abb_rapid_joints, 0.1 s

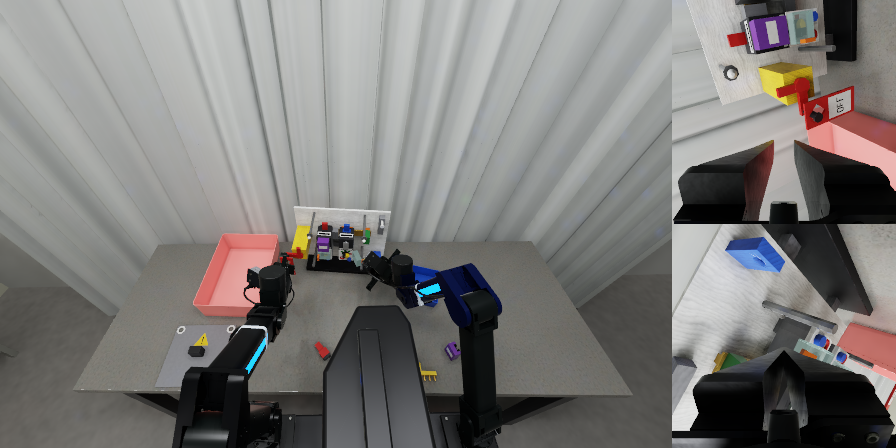R joints 17 124 59 43 -10 -38, 510 -47 165, 80 46 -38, -60 65 -47, 0. L joints -4 74 35 15 -3 -79, 396 232 291, 90 1 -43, -42 21 -88, 18. Camera -105 74 996, 70 1 -72, -1 -100 -1
T_ROB_R: MoveAbsJ [17.4,124.1,59.3,42.9,-9.9,-38.3], vmax, fine, tool0;
T_ROB_R: g_MoveTo 0.0;
T_ROB_L: MoveAbsJ [-4.2,74.0,34.6,15.5,-3.4,-79.5], vmax, fine, tool0;
T_ROB_L: g_MoveTo 17.8;

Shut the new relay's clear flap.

T_ROB_R: MoveAbsJ [17.9,125.0,60.6,42.6,-9.8,-38.5], vmax, fine, tool0;
T_ROB_L: MoveAbsJ [2.0,69.9,36.6,6.5,2.4,-76.1], vmax, fine, tool0;
T_ROB_L: g_MoveTo 17.2;
